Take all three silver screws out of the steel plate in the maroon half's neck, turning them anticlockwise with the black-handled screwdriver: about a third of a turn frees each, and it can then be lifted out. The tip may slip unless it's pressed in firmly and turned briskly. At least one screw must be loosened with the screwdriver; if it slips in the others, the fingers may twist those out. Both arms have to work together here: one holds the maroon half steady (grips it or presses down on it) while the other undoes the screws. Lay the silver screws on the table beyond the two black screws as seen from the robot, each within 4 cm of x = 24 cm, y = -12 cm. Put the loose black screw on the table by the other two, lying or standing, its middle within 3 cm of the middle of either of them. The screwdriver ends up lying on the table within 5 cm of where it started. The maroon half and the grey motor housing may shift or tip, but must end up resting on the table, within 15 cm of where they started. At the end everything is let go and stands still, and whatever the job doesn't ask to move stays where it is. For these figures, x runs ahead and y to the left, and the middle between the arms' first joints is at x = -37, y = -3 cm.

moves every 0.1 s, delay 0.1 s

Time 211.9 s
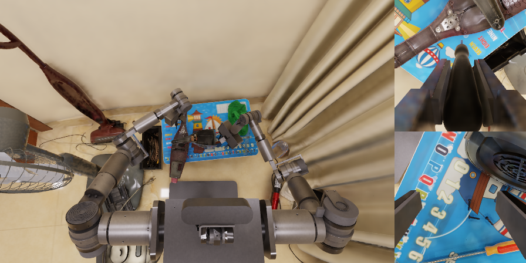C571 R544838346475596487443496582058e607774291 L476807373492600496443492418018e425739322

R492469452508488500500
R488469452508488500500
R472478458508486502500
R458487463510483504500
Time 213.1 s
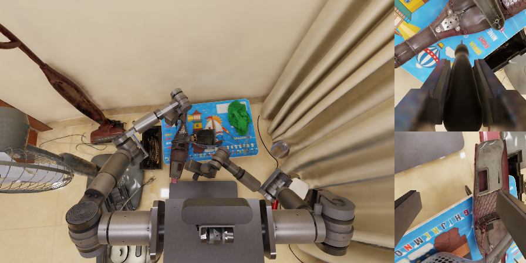C571 R497828302465593506410465527058e594782270 L476807373492600496443492418018e425739322

R457528475503491503500e480498491
R459526478503491503500
R470527486502495501500
R480528493
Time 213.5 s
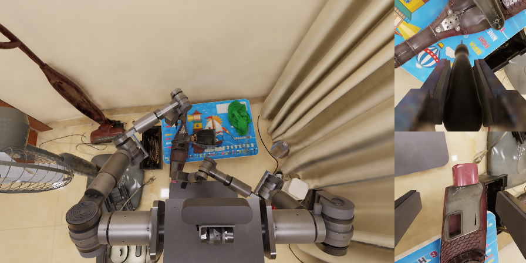C571 R478841292460591506409459512058e585782265 L476807373492600496443492418018e425739322

R488523497e486499486
R493516499e489499486
R495508497
R499502498
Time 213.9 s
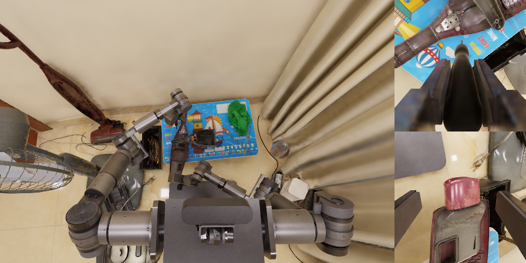C571 R474848292460592506409460512058e581781261 L476807373492600496443492418018e425739322

hold
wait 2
R496505502 L502504500
R493510504 L504507501499500499490
R492514503 L506508500
